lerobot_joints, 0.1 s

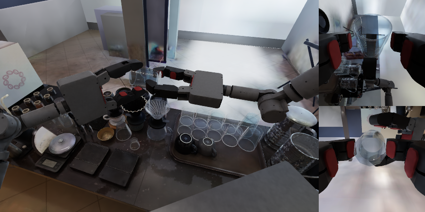R joints 9 40 113 99 77 60 3, 672 -157 352, 56 83 -1, -83 56 0, 54. L joints -121 -102 110 -89 -63 54 -43, 692 -109 353, 35 -94 0, 0 0 100, 106. Torso joints 577. Base. Head -18 42. Camera 133 -18 702, 70 -23 -67, -31 -95 0
{"right_j1.pos": 9.3, "right_j2.pos": 40.0, "right_j3.pos": 112.8, "right_j4.pos": 99.4, "right_j5.pos": 77.1, "right_j6.pos": 59.8, "right_j7.pos": 3.5, "right_grip.pos": 51, "left_j1.pos": -120.8, "left_j2.pos": -102.0, "left_j3.pos": 110.0, "left_j4.pos": -88.9, "left_j5.pos": -63.5, "left_j6.pos": 53.8, "left_j7.pos": -43.4, "left_grip.pos": 100, "t1.pos": 576.8, "forward.pos": 0.0, "left.pos": 0.0, "turn_left.pos": 0.0, "pan.pos": -17.9, "tilt.pos": 41.9}

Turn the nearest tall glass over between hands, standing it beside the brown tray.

{"right_j1.pos": 9.3, "right_j2.pos": 40.0, "right_j3.pos": 112.8, "right_j4.pos": 99.5, "right_j5.pos": 76.9, "right_j6.pos": 59.9, "right_j7.pos": 3.1, "right_grip.pos": 40, "left_j1.pos": -122.5, "left_j2.pos": -102.0, "left_j3.pos": 113.3, "left_j4.pos": -85.7, "left_j5.pos": -64.2, "left_j6.pos": 49.7, "left_j7.pos": -43.6, "left_grip.pos": 63, "t1.pos": 576.8, "forward.pos": 0.0, "left.pos": 0.0, "turn_left.pos": -0.1, "pan.pos": -17.9, "tilt.pos": 41.8}
